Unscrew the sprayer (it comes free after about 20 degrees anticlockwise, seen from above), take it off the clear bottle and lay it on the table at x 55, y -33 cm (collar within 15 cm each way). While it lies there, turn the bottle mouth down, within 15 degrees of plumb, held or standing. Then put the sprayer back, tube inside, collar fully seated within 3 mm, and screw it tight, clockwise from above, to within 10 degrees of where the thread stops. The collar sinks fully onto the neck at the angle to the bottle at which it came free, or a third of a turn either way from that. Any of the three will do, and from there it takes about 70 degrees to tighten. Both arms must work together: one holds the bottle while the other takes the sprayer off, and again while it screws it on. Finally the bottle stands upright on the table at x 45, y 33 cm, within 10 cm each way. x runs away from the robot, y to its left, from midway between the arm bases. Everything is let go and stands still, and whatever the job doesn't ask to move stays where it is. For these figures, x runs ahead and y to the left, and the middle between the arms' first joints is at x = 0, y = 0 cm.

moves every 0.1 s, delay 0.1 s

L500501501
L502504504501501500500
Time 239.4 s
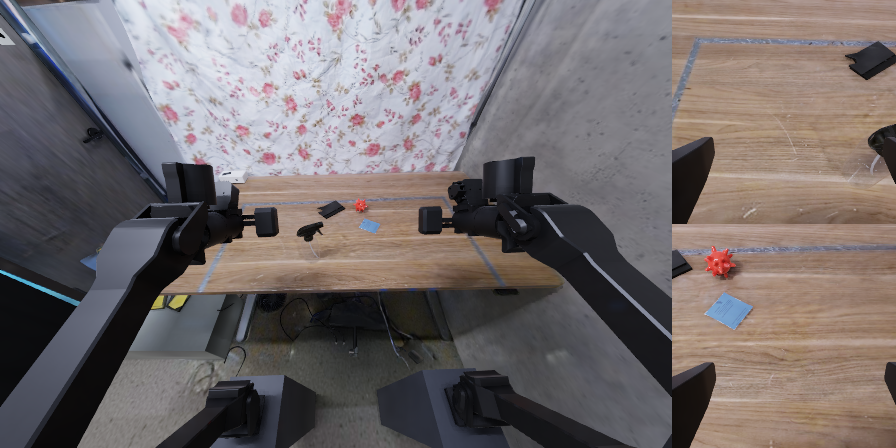C546 R567594341499566575600501501086 L443589337496562578600500505086

L504507507502502499500
L506510511503503499500
L508513513505504499500
L510516514506505499500
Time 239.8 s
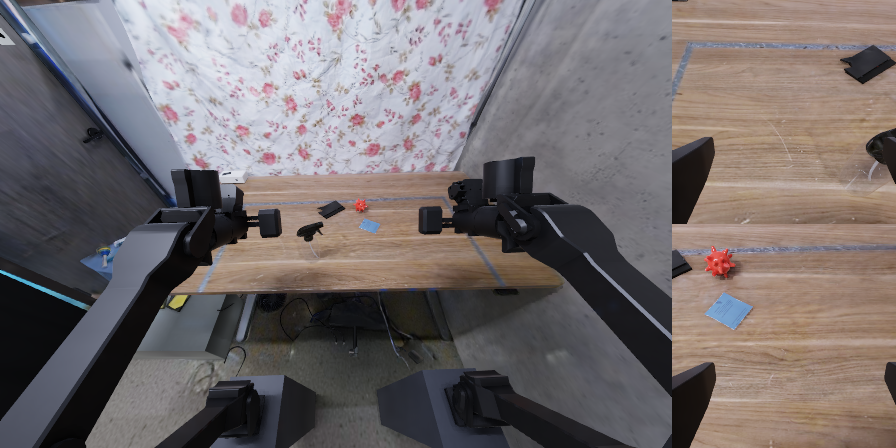C546 R567594341499566575600501501086 L445592340499560580600499503086

L512518514506506498500
L513520514507507498500
L514522513508507498500
L514524510508508498500
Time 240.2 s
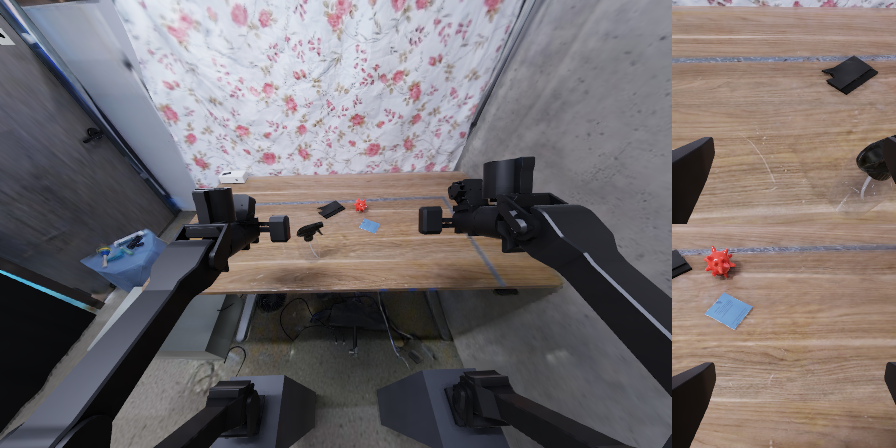C546 R567595341499566575600501501086 L449600345507552585600496494086

L515525506508508498500
L516525503508508499500
L516524500509508499500
L514523496509508499500
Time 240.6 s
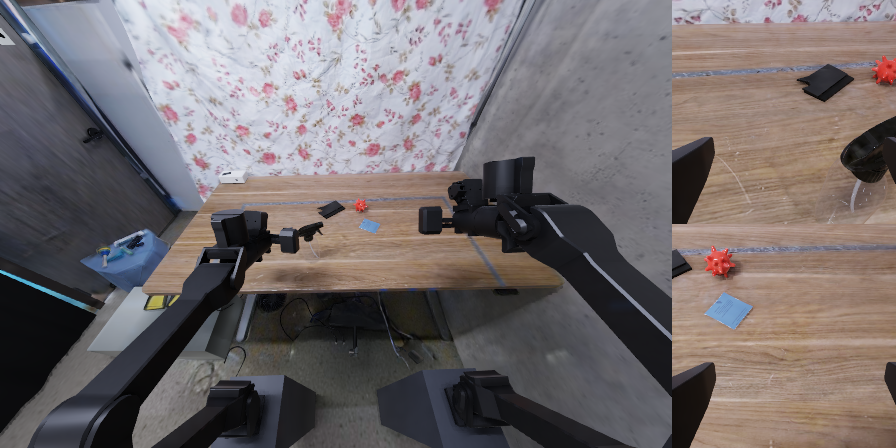C546 R567595341499566575600501501086 L455609348518541589598495483086

L515521492509509499500
L514519489509508499500
L514519486508508499500
L512517485507507499500
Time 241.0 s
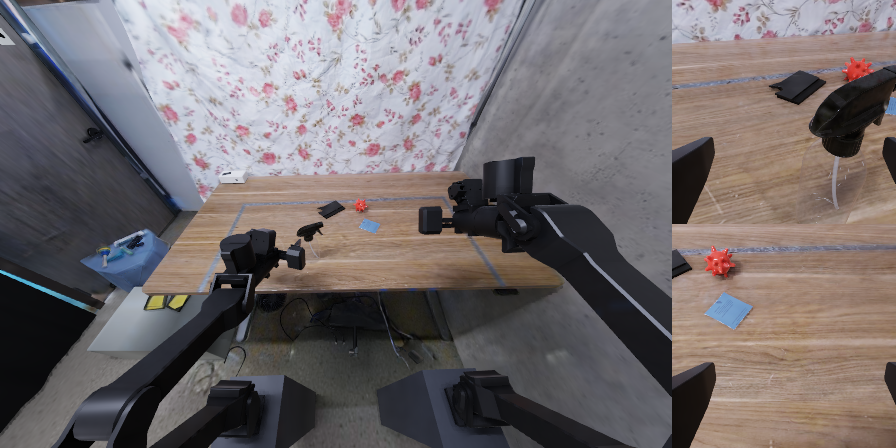C546 R567595341499566575600501501086 L461618344528529591596496471086

L511514484507506500500
L510512484506506500500
L508508485506505500500
L506506487504504500500
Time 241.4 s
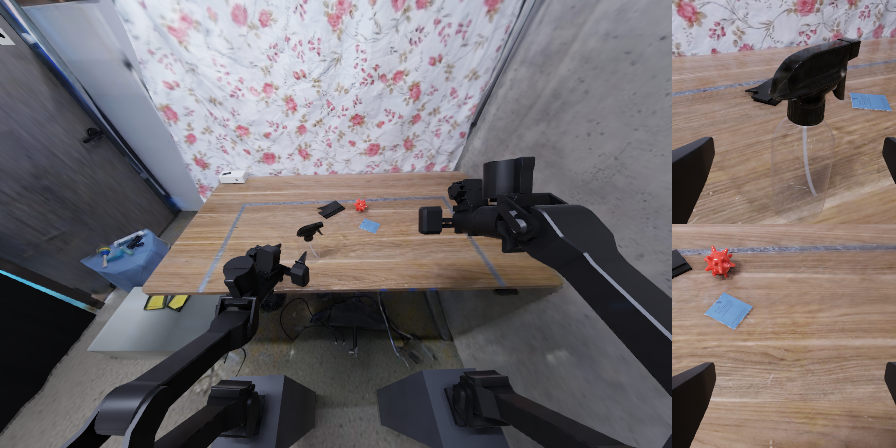C546 R567595341499566575600501501086 L465623338537521591593498463086

L504505491503503500500
L503503495
L502501497
hold
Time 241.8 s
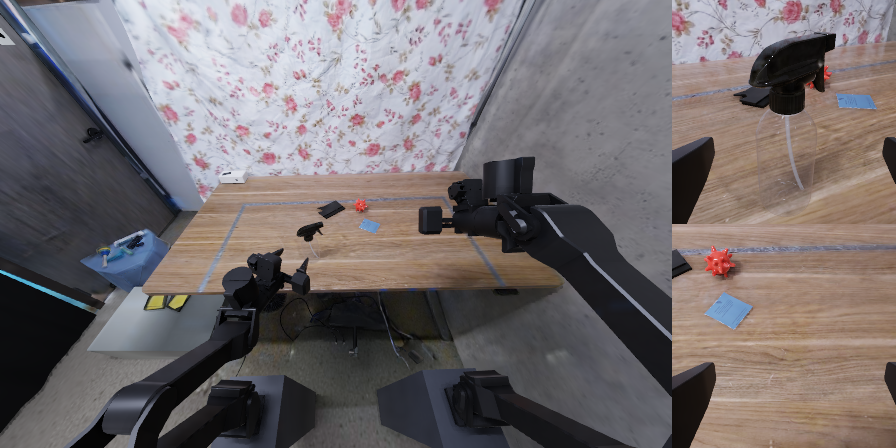C546 R567595341499566575600501501086 L467624335540517590591499459086

hold
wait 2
R495501500498504506500 L501504503501500500500
R490502499495507512500 L502508506
R487501499494509514500 L503509508502500500500
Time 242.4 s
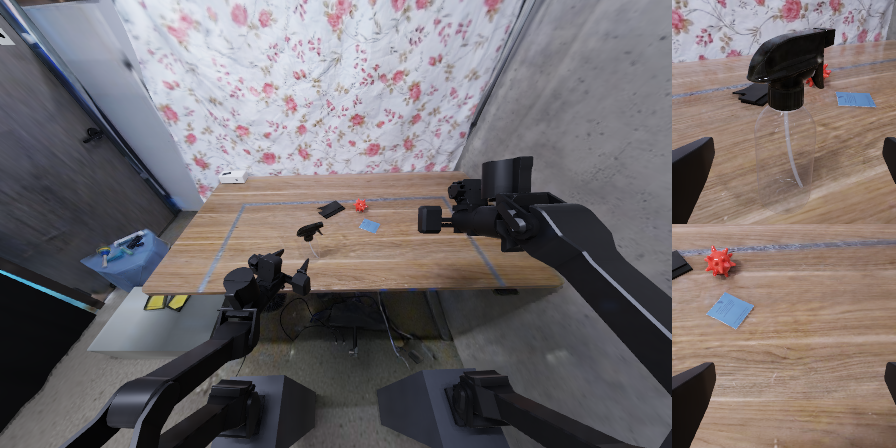C546 R566595340498568574600506497086 L467625335540517590591499459086

R487500499494509514500 L503508509503500499500
R487501499494510514500 L503509508
R487501498494510513500 L502508508502499499500
R487501499493510513500 L503508509
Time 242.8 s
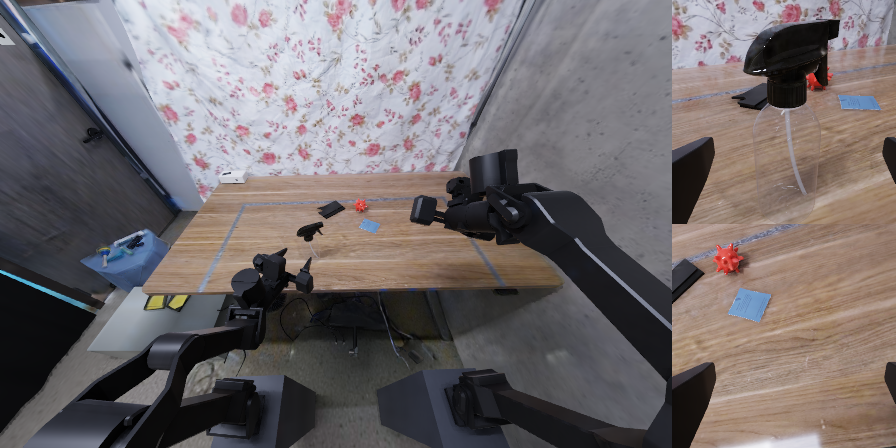C546 R561596340494573568596524482086 L468629338540513591591500459086

R487502499493510513500 L503507510503499499500
R488502499493511512500 L503507510
R488502499493511511500 L503506510502499499500
R487501499493511511500 L503506510502499499500
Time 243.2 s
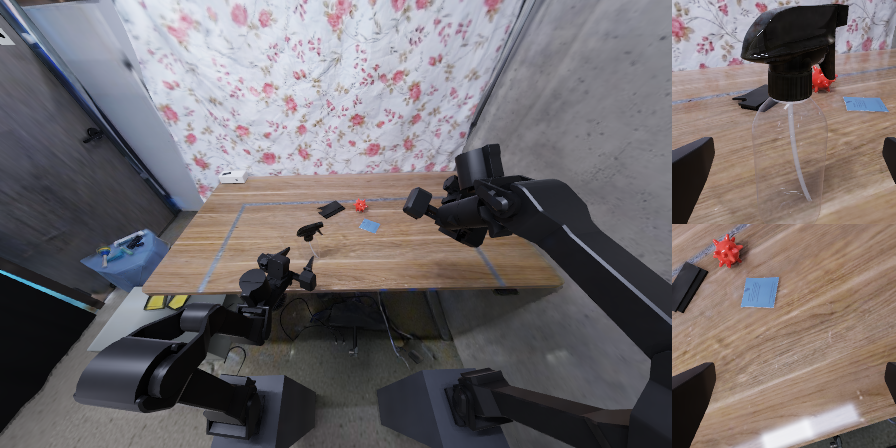C546 R555596339491578562587536466086 L469632342539511591592501460086

R488501499493511511500 L504506510502499499500
R488502499493512511500 L503505510502499499500
R487501499493512511500 L504505511502500499500
R487501499493512510500 L504505511502499499500
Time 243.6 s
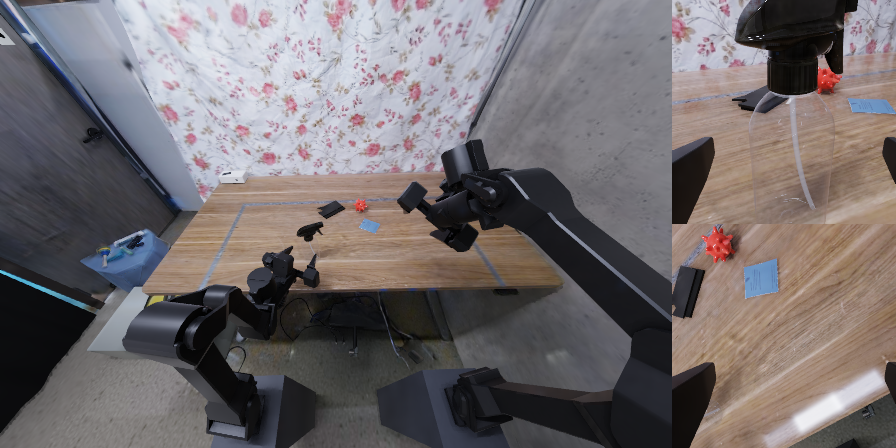C546 R551597339489583555574544448086 L471635346538508592592501461086

R487501499492512509500 L505505511
R487502499492513509500 L505504511500499499495
R488502499492513509500 L504504511500500499495
R488502498493513508492 L504503511
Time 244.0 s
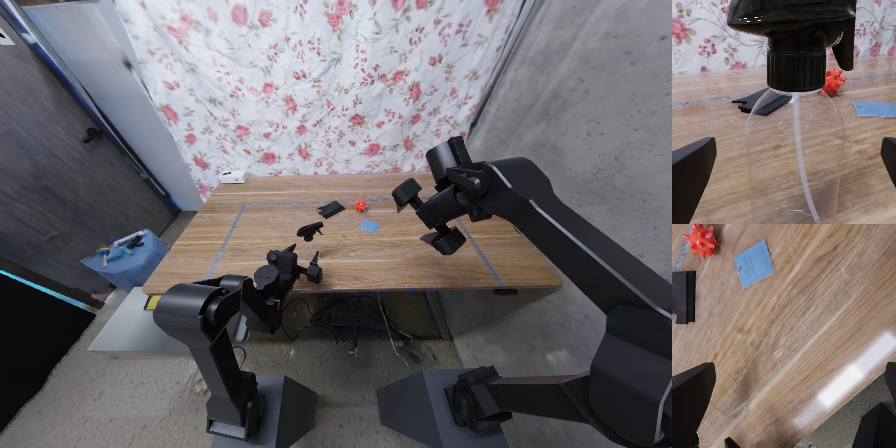C546 R545598339488587548557545432086 L473637350538507592593500462081

R488502499493513508492 L504502511
R487503499492514507494 L504501512502500499500
R488503499492514507500 L505501512
R487502498492514507493 L505500512
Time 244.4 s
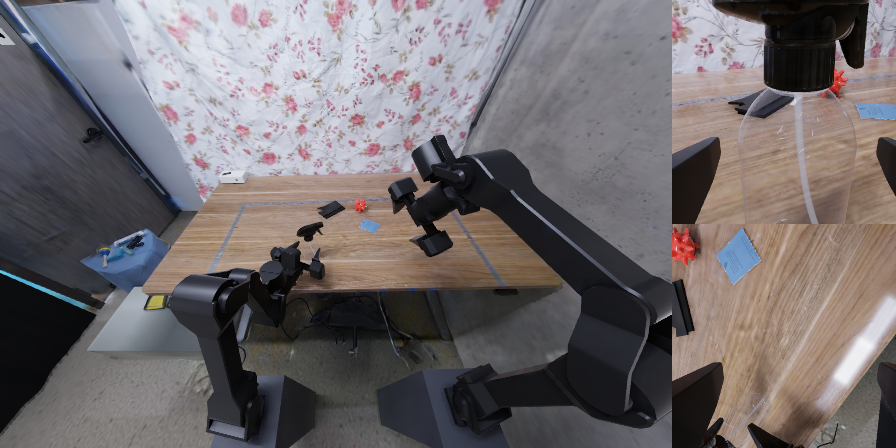C546 R540599338487591540538542418076 L474638354538505592592500462080

R488502499493514506500 L505500512
R488502499493514506494 L503500507500501500460
R488503499492514505500 L500500503501501500460
R488503499492514505493 L499500501500500500460
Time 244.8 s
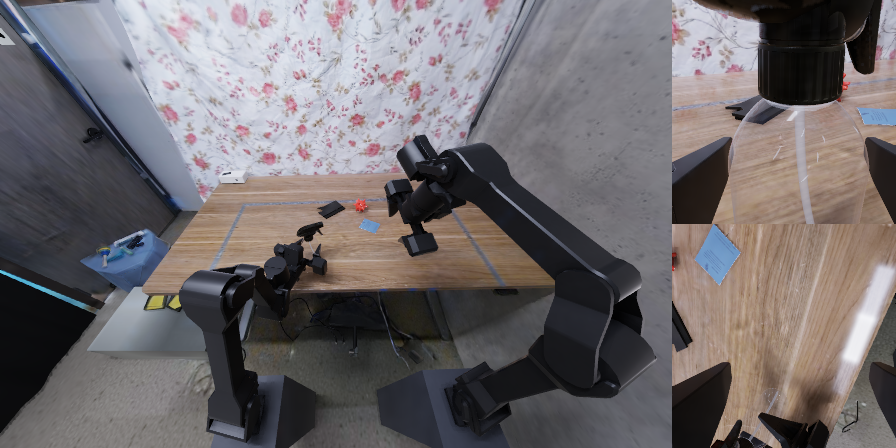C546 R536600338488593533518535408068 L476638358538505592592500462061

R488504499493514504500 L501500500500500500460
R492502499496509503500 L500500500500500500460
R493502499496508503500 L500500500500500500460
R493502499496509502500
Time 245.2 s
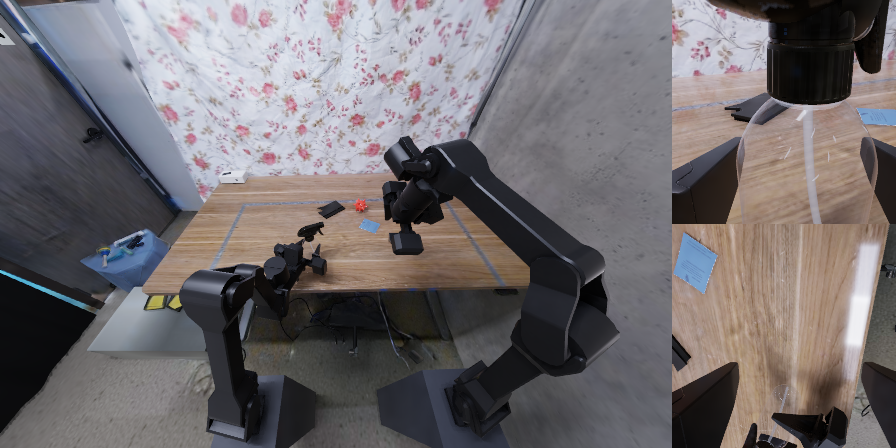C546 R532602337488595527500528404062 L476638358539505592592500461055

R493503499495510502500
R495503500497508502493 L500497500
R497503500497507501493 L500494500
R497503500498506501500 L500493500
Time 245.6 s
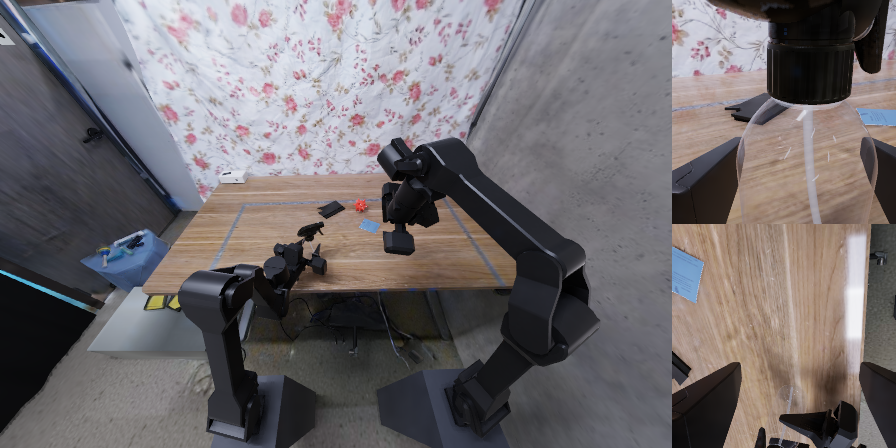C546 R530603337489597523488522403055 L476638358539505592592500461055

R496502500498505501505 L500493500
R498503500498504501500 L500494500
R498502500498504501500 L500495500
R498501500499504501500 L500495501
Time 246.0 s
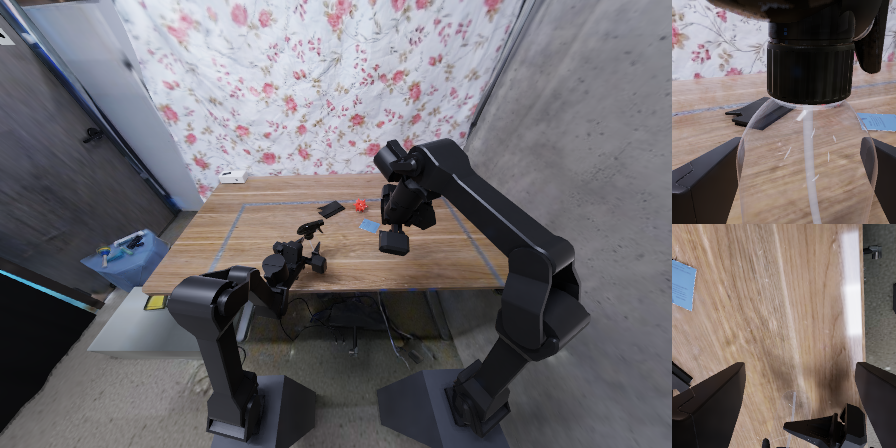C546 R529604337490597521481519404055 L476635358539505592592500461055

L500495501
L500495500
L500495500
L500495500
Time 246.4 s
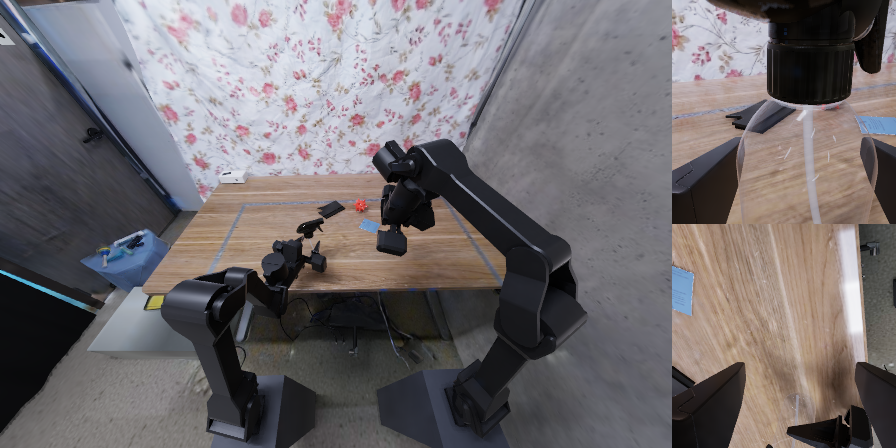C546 R529604337490597521478518404055 L476634358539505592592500461055

L500495500
L500495501
L500495501
L500494500
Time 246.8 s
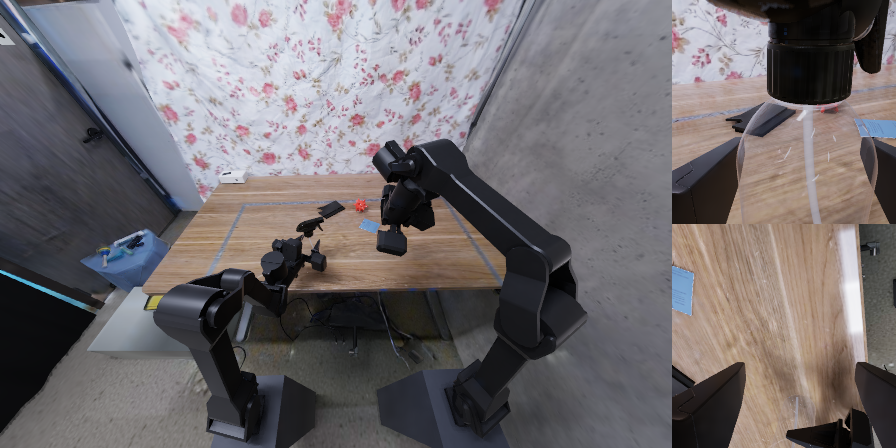C546 R529604337490597521478518404055 L476632358539505592592500461055

L500495500
L500498500
hold
hold
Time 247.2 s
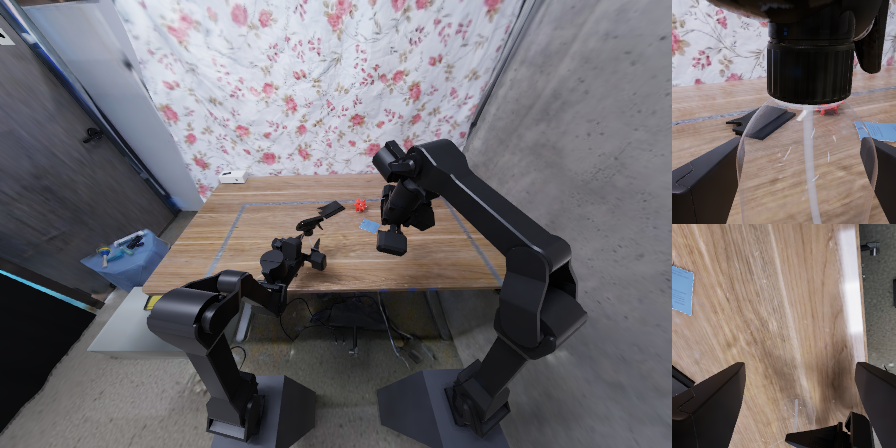C546 R528604337490597521478518404055 L476631358539505592592500461055

hold
L511500501501503501490
L542500499503511504490
L579502494506521507490
L603504483509528508490
L607506473510529508490
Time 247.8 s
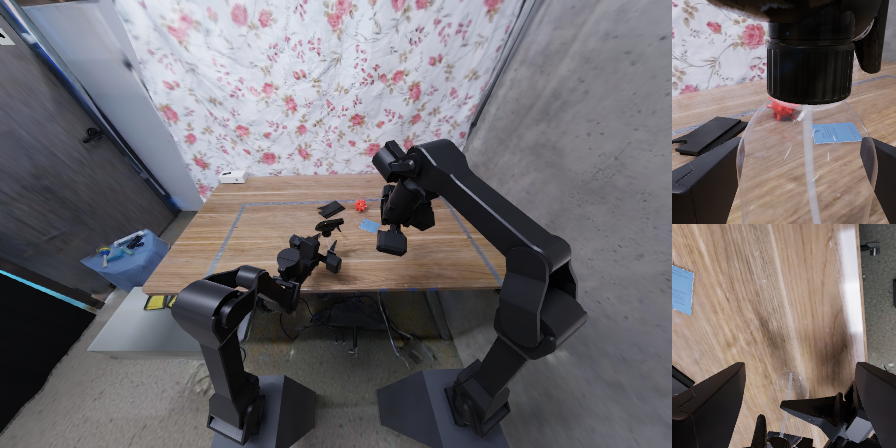C546 R528604337490597521478518404055 L497632356555503583583508445055

L593505468509525506490
L561504474506517503490
L524502489503507501490
L505500498
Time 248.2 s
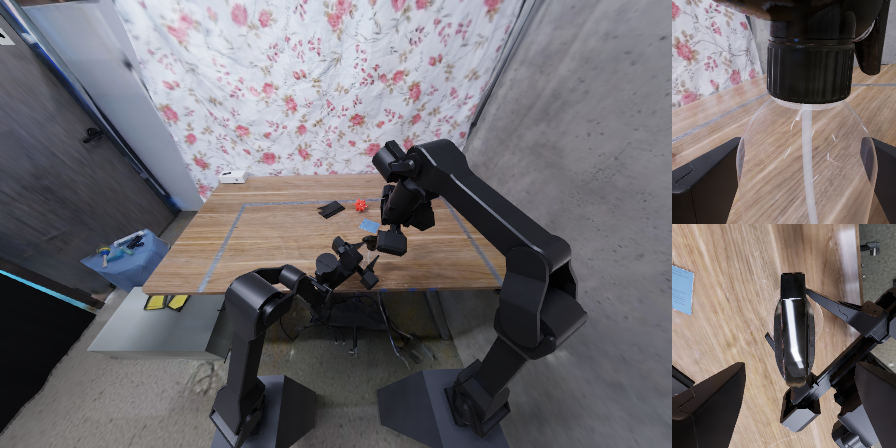C546 R528604337490597521478518404055 L528634345578501563561519424055

hold
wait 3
R499505501499499499500
R497509503498498499500
R496511504498497499500
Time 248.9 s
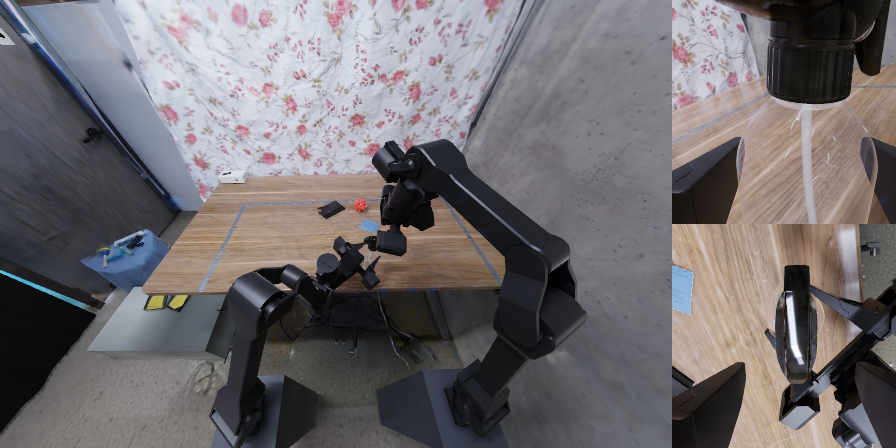C546 R528605337490597520479518404055 L528634345578500562561520423055

R496512504499498499500
R497512503499498498500
R498511503
R498511503499499499500
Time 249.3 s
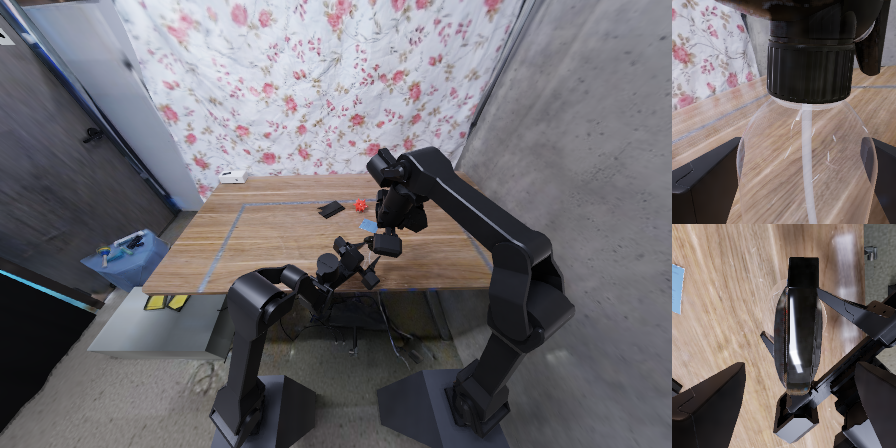C546 R527610339491598518482516403055 L528634345578500562561520423055

R498512503
R499512503
R499512502
R499507501500499500460
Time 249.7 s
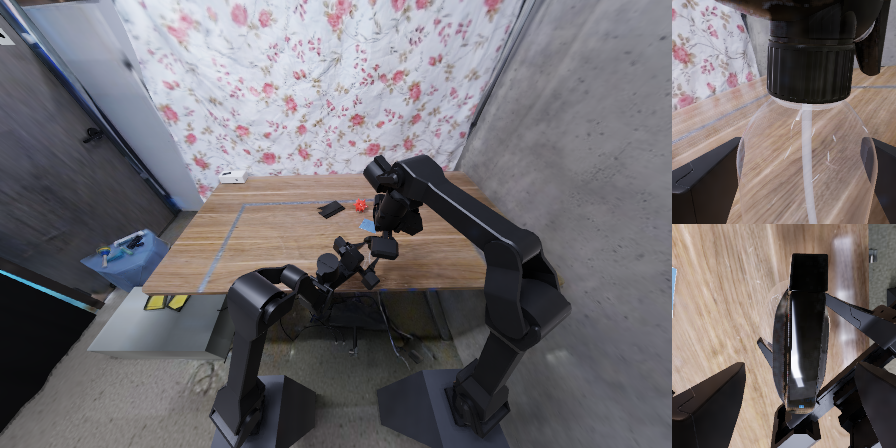C546 R526615340492598517483516403055 L528634345578500562561520423055

R500502501500500500460
R500499500500500500460
R500499500500500500480
R501500500500500500485
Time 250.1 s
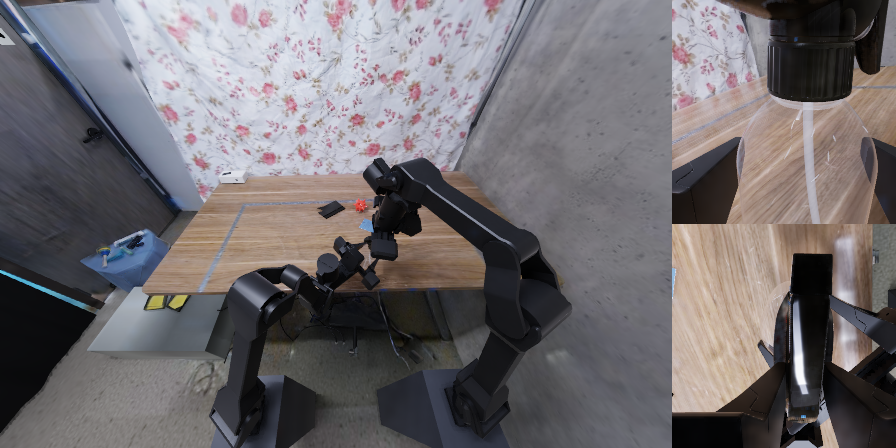C546 R526616340492598518484516403015 L529634345578500562561520423055

R500500500500500500486
R500500499500500500486
R500500500501487498490
R500500500502475495490
R500500500503468493490
R500500499503468493490
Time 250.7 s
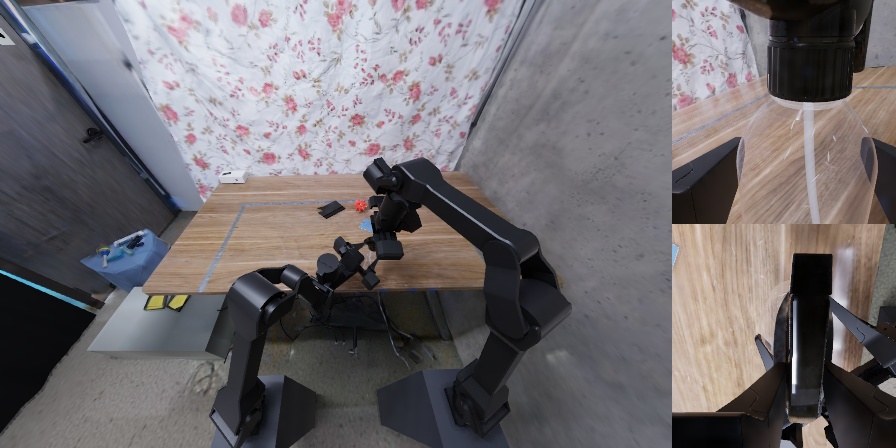C546 R526616340492598517506518402015 L529634345578500562561520423055

R500496499503475495490
R501493498502482496490
R502487497501492498490
R502484497
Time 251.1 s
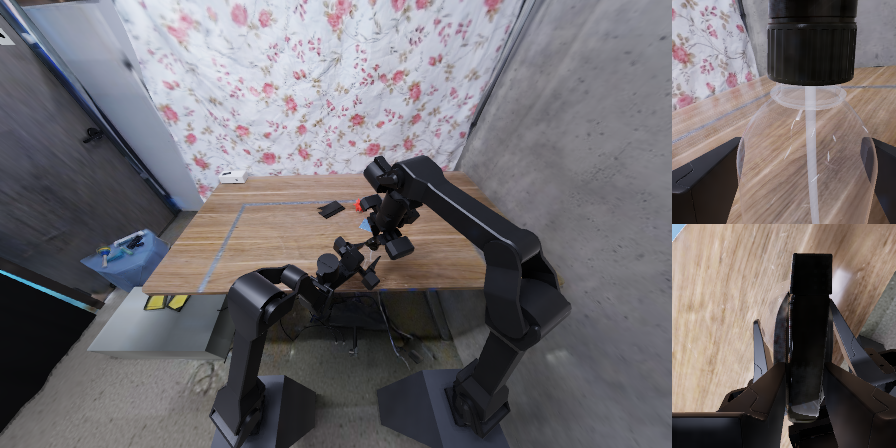C546 R526614339492598518537519409015 L529634345578500562561520423055

R503484494506495502490
R504486491513491503490
R505486488515488503490
R507485487515487501490
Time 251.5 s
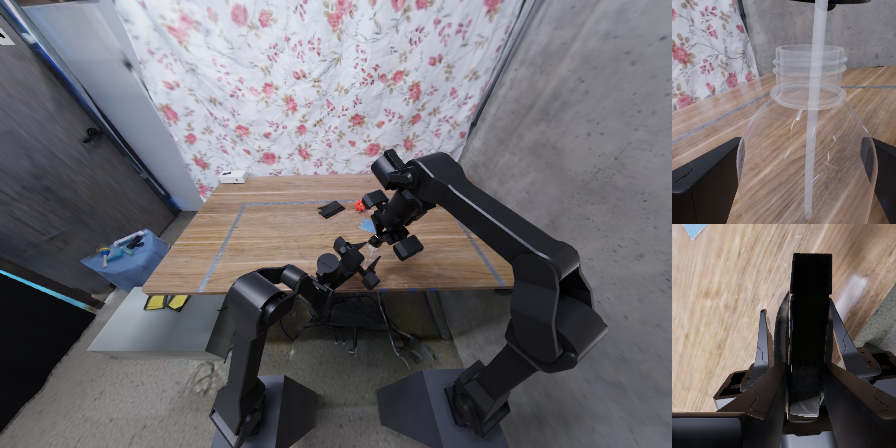C546 R527608336487595527545530416015 L529634345578500562561520423055

R508482485514486500490
R508480483514485498490
R509478481513485497490
R510477479512485495490
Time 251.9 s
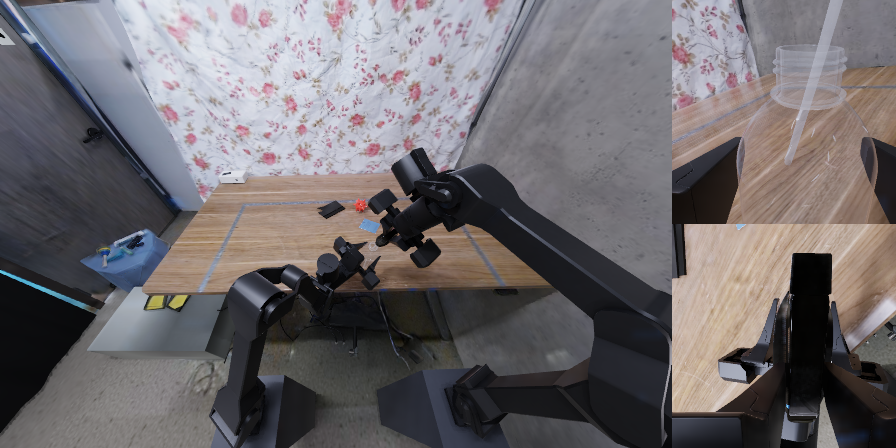C546 R530600330480589542560545434015 L529634345578500562561520423055

R511475478511484494490
R512475477510484493490
R512474476509484492490
R512473476509484492490
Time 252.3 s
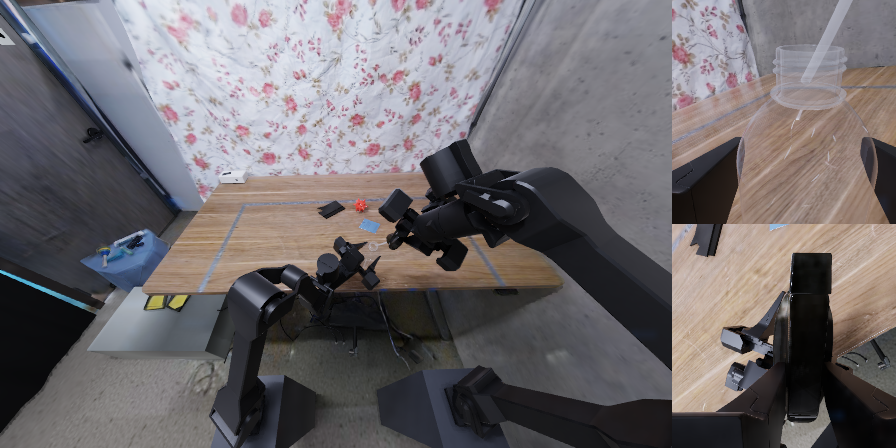C546 R535590321477584550576547456015 L529634345578500562561520423055

R518472491510495497490
R524472506510507502490
R516484508510495493490
R505494502510478481490
